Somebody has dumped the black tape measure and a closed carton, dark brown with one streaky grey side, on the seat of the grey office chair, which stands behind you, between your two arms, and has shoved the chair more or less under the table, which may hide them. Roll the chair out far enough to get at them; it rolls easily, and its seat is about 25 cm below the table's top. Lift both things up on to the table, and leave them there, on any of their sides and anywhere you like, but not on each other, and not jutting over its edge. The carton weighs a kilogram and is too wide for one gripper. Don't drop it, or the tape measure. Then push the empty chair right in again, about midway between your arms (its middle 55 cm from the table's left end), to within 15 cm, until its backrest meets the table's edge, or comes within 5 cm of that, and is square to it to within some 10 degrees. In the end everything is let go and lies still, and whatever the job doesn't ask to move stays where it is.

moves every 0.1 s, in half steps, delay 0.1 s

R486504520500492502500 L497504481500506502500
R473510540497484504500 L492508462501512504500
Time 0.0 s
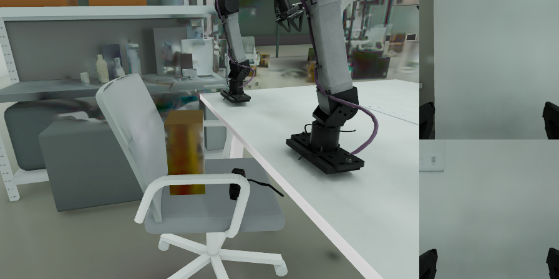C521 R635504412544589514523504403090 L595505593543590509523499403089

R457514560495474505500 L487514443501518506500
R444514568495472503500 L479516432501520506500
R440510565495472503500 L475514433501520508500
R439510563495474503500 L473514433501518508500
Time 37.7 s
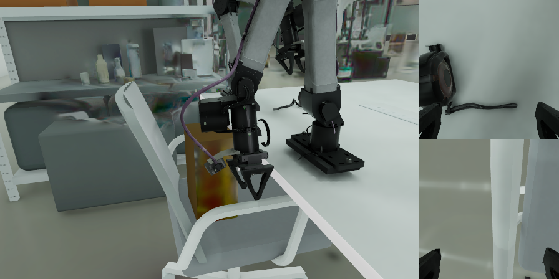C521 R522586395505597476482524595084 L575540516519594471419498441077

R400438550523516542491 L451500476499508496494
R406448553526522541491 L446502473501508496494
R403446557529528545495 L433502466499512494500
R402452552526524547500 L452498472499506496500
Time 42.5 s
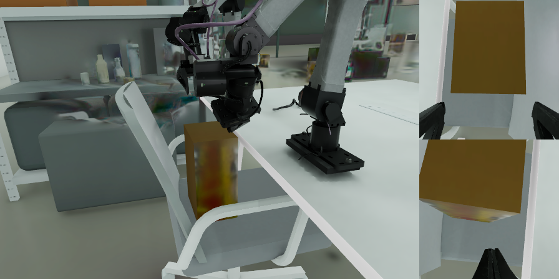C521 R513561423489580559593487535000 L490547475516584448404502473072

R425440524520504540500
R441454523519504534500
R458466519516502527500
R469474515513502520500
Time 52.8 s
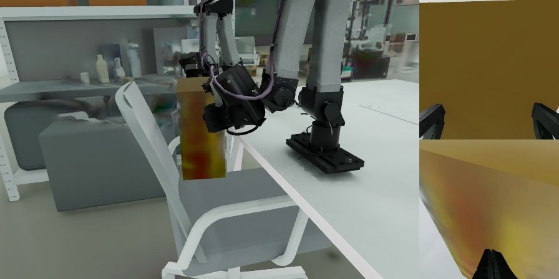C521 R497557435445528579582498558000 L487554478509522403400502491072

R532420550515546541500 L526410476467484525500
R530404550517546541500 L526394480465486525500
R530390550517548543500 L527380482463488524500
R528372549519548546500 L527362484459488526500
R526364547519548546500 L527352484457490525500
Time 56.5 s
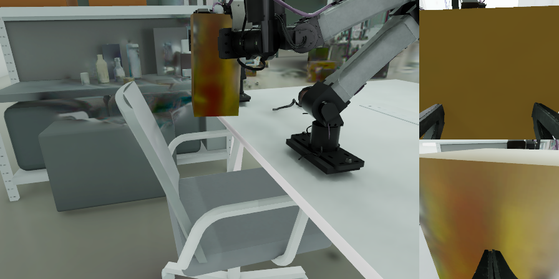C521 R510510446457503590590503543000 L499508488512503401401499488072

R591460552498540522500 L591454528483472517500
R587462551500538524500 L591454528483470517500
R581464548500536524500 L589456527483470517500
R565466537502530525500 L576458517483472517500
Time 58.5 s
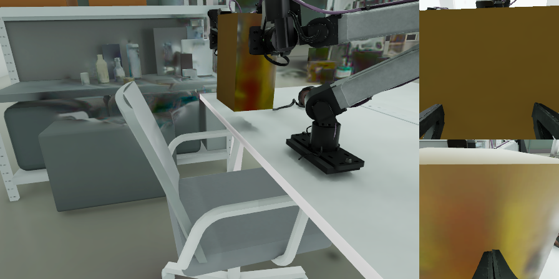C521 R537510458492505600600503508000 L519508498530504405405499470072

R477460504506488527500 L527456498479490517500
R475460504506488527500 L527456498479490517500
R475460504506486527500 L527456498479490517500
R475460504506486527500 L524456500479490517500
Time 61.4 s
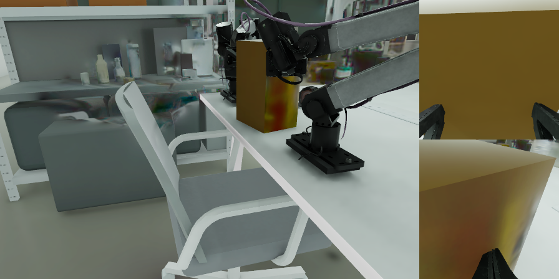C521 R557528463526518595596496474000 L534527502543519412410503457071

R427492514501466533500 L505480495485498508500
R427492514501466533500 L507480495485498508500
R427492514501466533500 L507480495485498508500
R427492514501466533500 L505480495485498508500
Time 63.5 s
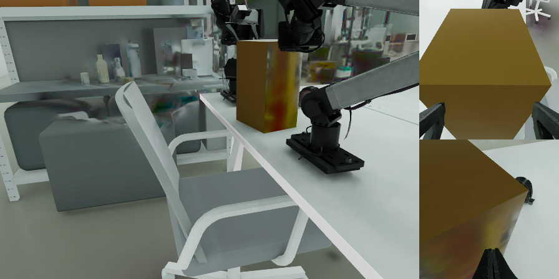C521 R560513456511547588599501488003 L531509506539542418410499457071

R464438486467462503500 L498460524536500514500
R452440484469454501500 L500462526536500512500
R426458479474446500511 L501480533533502510500
R411472477478442500511 L500494536529502509500
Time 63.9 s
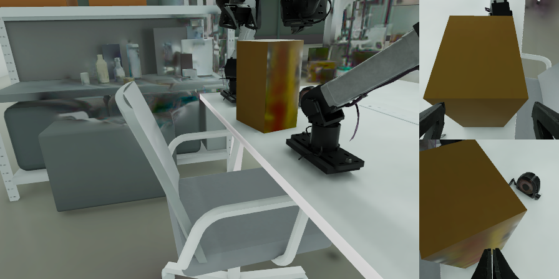C521 R558503455500558581600500500003 L530499506536554424410498457071

R399486475484440499516 L502508539525502506500
R397490474488442500510 L502510537521502506500
R397486476491446503514 L500506535517500505500
R398480481493448505510 L499504532513500506500
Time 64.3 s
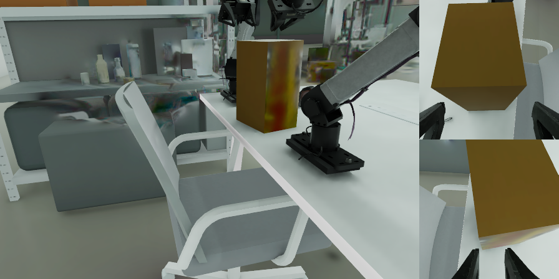C521 R544502452480567572596498529023 L529497509533563430409501458071

R395476482495450505514 L499500530511500506500
R394476482495448507509 L499502528511502506500
R387478483496446510513 L500502524511502504500
R385478486500446512509 L498502522510502504500
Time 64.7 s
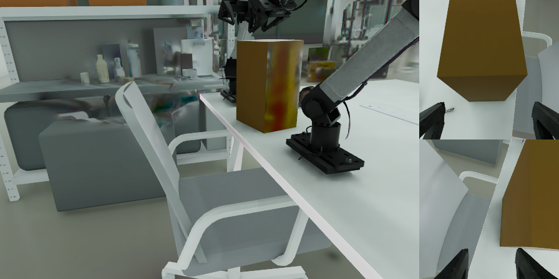C521 R530503449464573558584498554042 L528496513530568433409500459071

R410474491504460515505 L499504518508500503500
R408474494505458517507 L501506516506500503500
R399476497505456519507 L502506514
R413474497507462519500 L502504511
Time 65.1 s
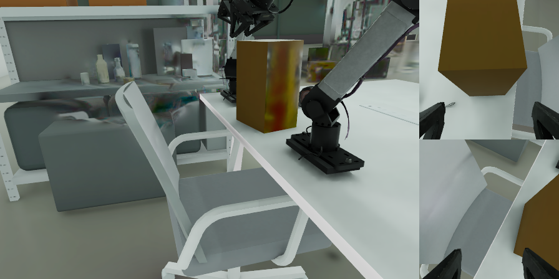C521 R520505448456575549574499568051 L528496514529570435409500459071

R405482498507458519507 L503502509
R397486495507454519507 L503500509
R410488495505460517500 L503500507
R401498495503456517507 L503500507
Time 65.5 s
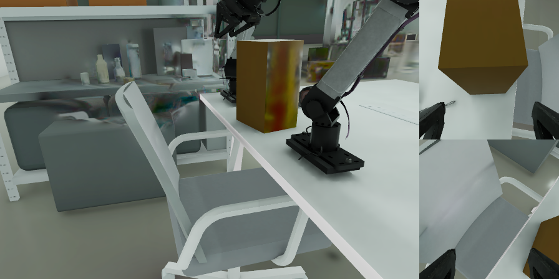C521 R508506449445574540559501581059 L528497515529571435409500459071

R398498493503452517507 L501500504
R412494493505460517500
R406496494505458517507
R400494491505454519507
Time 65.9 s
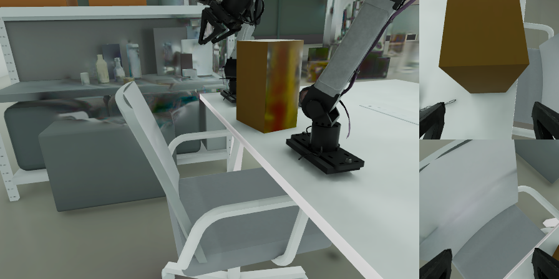C521 R499509449439574530546502589067 L528497515529571436409501459071

R410492491505460517500
R404490492505456519507
R400482489507452521507
R408474491507458521500
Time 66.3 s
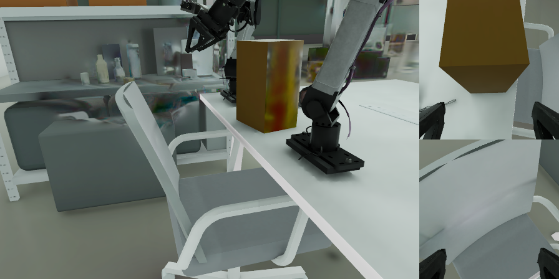C521 R488514449434574516528504596078 L528497515529571436409500459071

R410474491507460521507
R419470488504462523507
R420470491505464521500
R429472490505468521500
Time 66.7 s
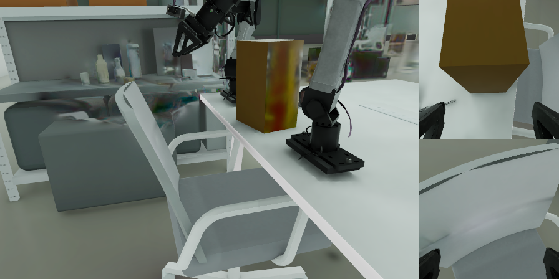C521 R480516449431572507515505599085 L528497515529571436409500459071

R443472490505474519500
R449472489503476519505
R451470490503478517505
R451472492503480517500
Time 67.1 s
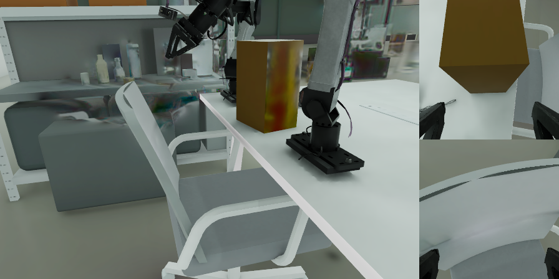C521 R475517449430571500505505600088 L528497515529571436409500459071

R453474490503480517500
R453476490502480514500
R453476490502480514500
R457476491502484514500
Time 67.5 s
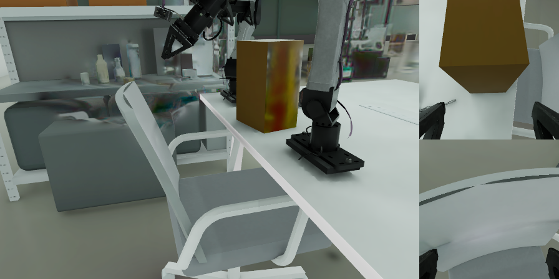C521 R471517450429570496499504600089 L528497515529571436409500459071

R467478488502486514500
R471476489502490514500
R473474491502490514500
R473476491500492514500
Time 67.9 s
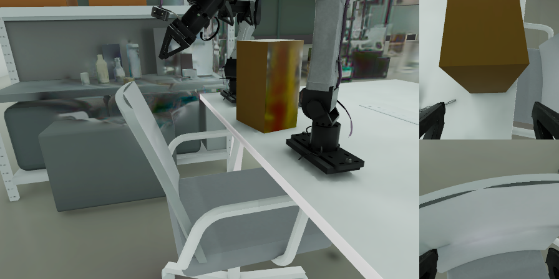C521 R470517449429570495497504600089 L528497515529571436409500459071

R473476491500492512500
R477480492500492510500
R483484495501494508500
R492492499
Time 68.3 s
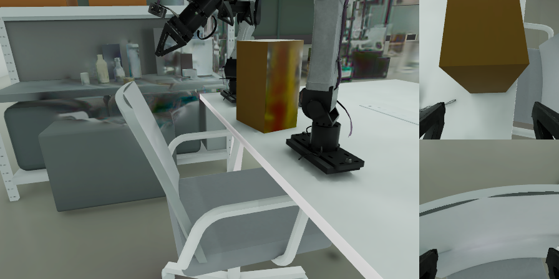C521 R467515448426567493494504600089 L528497515529571436409500459071

R498498502
R500500502
hold
hold
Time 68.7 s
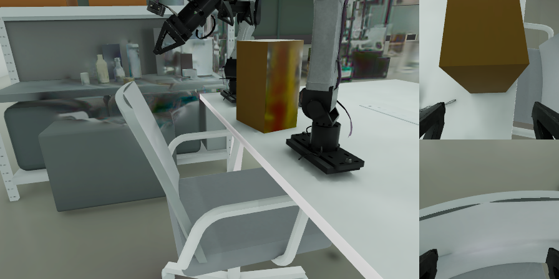C521 R466514448425565492492504600089 L528497515529571436409500459071

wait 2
R480512497
R459522491500498500500
R436532485500494502500
R423538487499494504500
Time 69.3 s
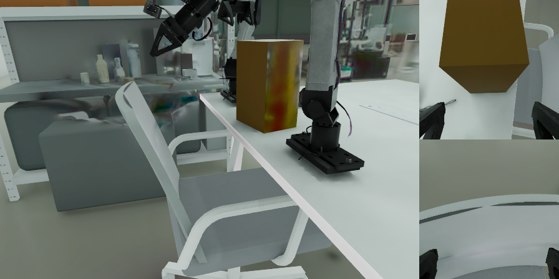C521 R463516447425565490490504599089 L528497515529571436409500459071

R418534490501496506500
R416528492501498508500
R415524490503498509500
R414524492503498509500
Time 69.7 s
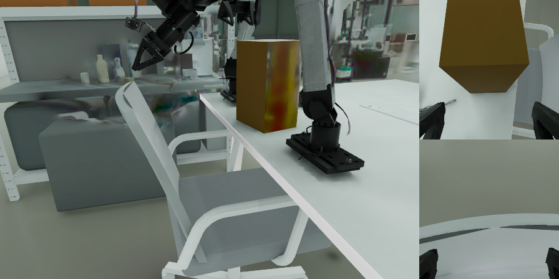C521 R449524443425564484483505598089 L528497515529571436409500459071

R438516498501500506500
R440518498501500506500
R436522495501500506500
R421528489501498506500
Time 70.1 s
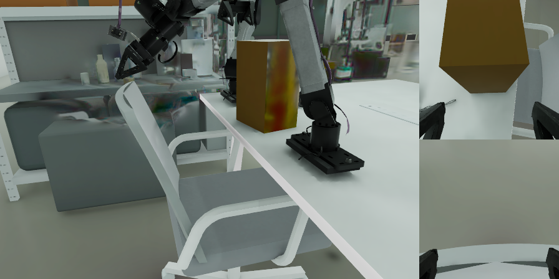C521 R438528442424562482480504598089 L528497515529571436409500459071

R441526490
R449538491500500498500
R454544496503500496500
R454542498503502496500
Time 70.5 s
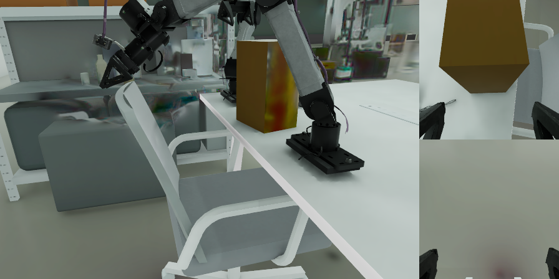C521 R429533439424562479476504597089 L528497515529571436409500459071

R470554497504502490500
R488554500504504487500
R495548505504504487500
R499538506504504489500
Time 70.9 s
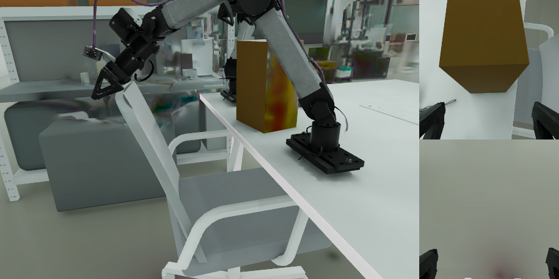C521 R425540439426564479476504597089 L528497515529571436409500459071

R504538503504504487500
R506538501504502487500
R508538499504502487500
R508540499502502486500
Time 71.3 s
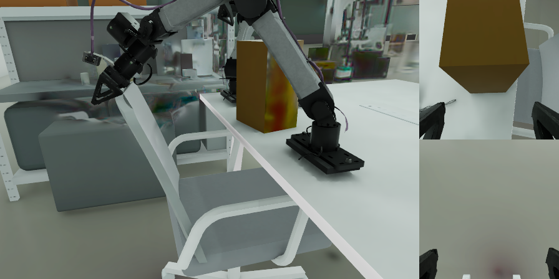C521 R424543439428566480476504597089 L528497515529571436409500459071

R508540499502502486500
R510544500503502484500
R512546500503504484500
R514544498501504484500
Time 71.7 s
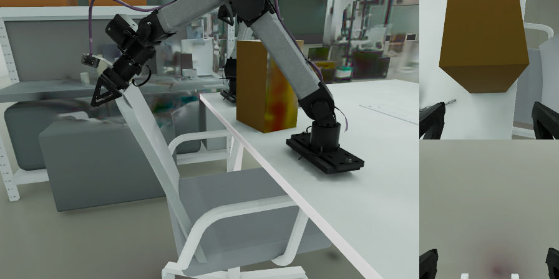C521 R423544439428567481476502597089 L528497515529571436409500459071

R514544498501504484500
R514544500501504484500
R516544501501504484500
R516544499501504484500
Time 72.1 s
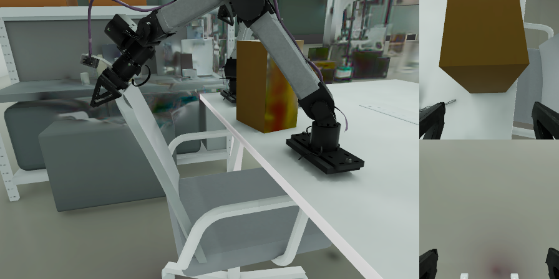C521 R423544439428567481476502597089 L528497515529571436409500459071

R516544499501504484500
R516542499500502486500
R516542499498502486500
R516540499498502486500
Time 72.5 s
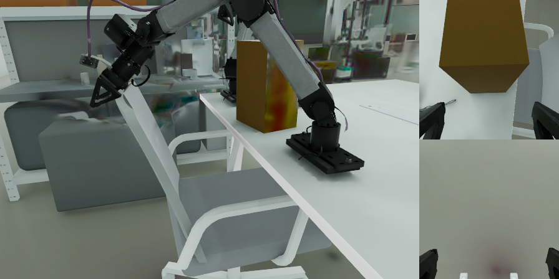C521 R423544439429568482477502597089 L528497515529571436409500459071

R516540499498502486500
R532550503500502476500
R547560508500504465500
R567568513501506456500
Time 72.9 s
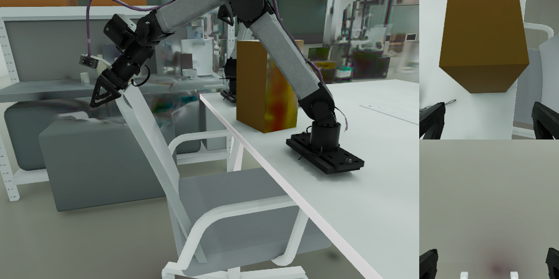C521 R423544439430569482477502597089 L528497515529571436409500459071

R582574518502506450500
R606576518502504441500
R630580524503504434500
R622582523502504440500
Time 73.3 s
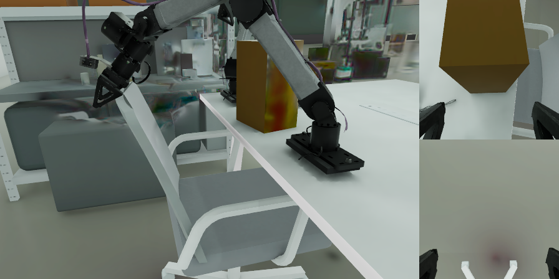C521 R426544439436575484478502598089 L528497515529571436409500459071

R643580528502506438500
R637580527502506441500
R631580526501506443500
R619580526499506445500
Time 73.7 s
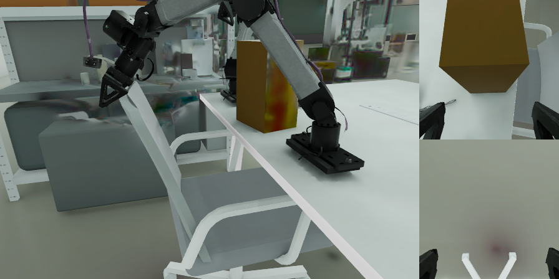C521 R429544440439578485478501597089 L528497515529571436409500459071

R636576533502508441500
R626574532501508445500
R625574529501508447500
R646572535501508443500
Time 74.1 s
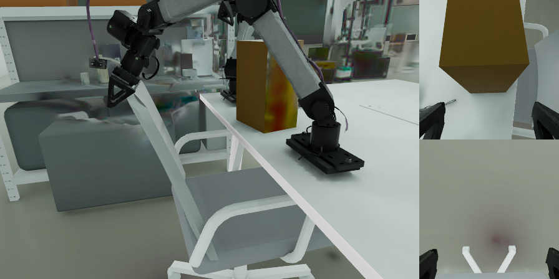C521 R434545441444582486477501597089 L528497515529571436409500459071

R639570532501508445500
R629570530501508447500
R646568535502510441500
R635566531501510445500
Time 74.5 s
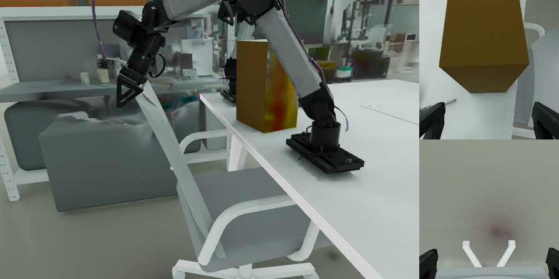C521 R440545443448584487477501597089 L528497515529571436409500459071

R629564528501510447500
R647564533501510443500
R635562527501510447500
R655562532501508443500
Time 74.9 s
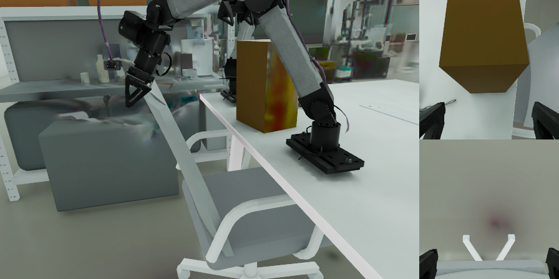C521 R445546444452587488478501597089 L528497515529571436409500459071

R645560529501510445500
R632560524501508447500
R626558523500508449500
R642560526501508445500
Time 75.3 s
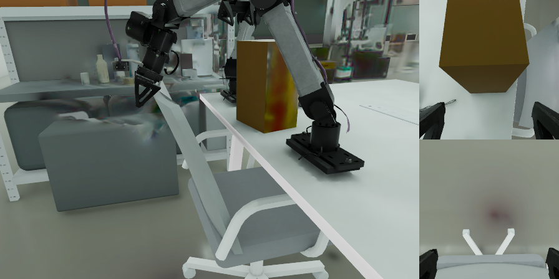C521 R452547447457590490478500598089 L528497515529571436409500459071

R662558527501508443500
R650556525501508447500
R638554521500508449500
R629554520500508449500
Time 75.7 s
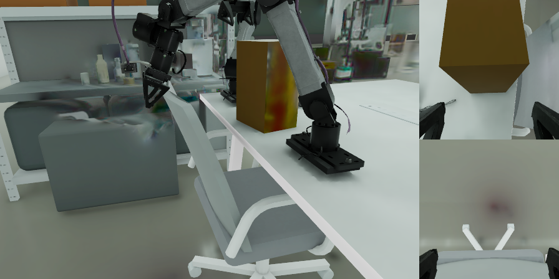C521 R457547448461592491478500598089 L528497515529571436409500459071

R642554522501508447500
R658552525499508447500
R645544520498508453500
R635542517498506453500
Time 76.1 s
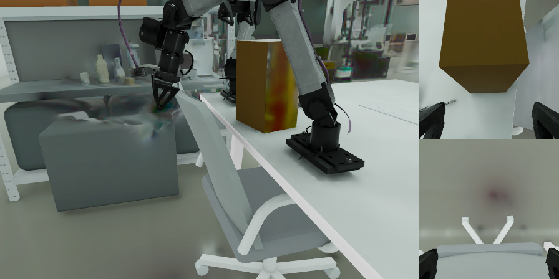C521 R464550451467594493479500598089 L528497515529571436409500459071

R639542518498506453500
R639536516498506455500
R632528512497506461500
R626520511496506463500
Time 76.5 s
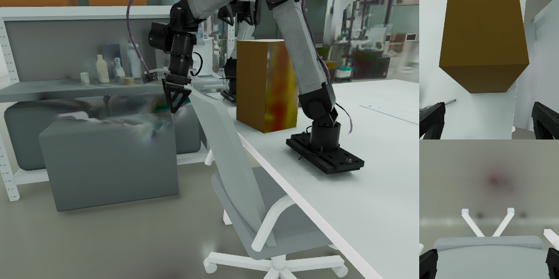C521 R475553454477597495479500598089 L528497515529571436409500459071

R614516507495508467500
R603510505494508473500
R585500500495508479500
R575492499495508483500
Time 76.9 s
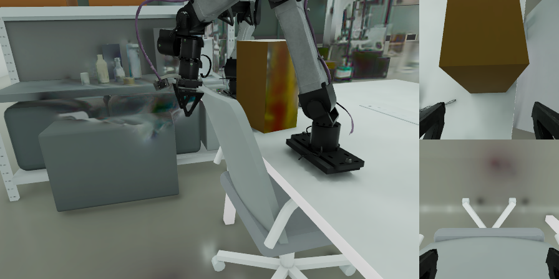C521 R482556456485599496478500597089 L528497515529571436409500459071

R576492497494508485500
R580490495495508483500
R586490496493508483500
R592490497491510480500
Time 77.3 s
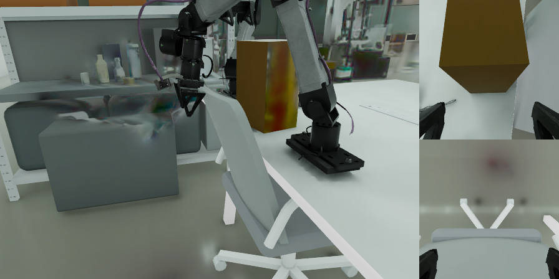C521 R482556456483599497478499597089 L528497515529571436409500459071

R592490497492510478500
R592492497492510476500
R594492498492510474500
R594492498492510474500
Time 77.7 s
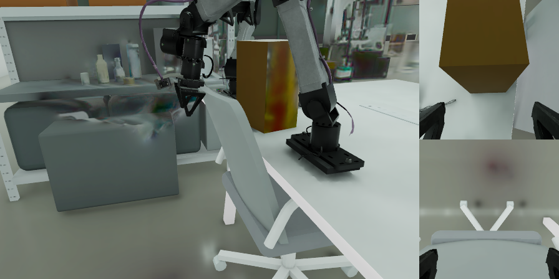C521 R482556456481598497478499597089 L528497515529571436409500459071

R592492497492510474500
R592492497492510474500
R594492498492510474500
R594492498492510474500
R564482493493508481500
R536472490492506488500
R534472490492506488500
R503438484493504495500
R471404481493502505500
R467366482497500508500
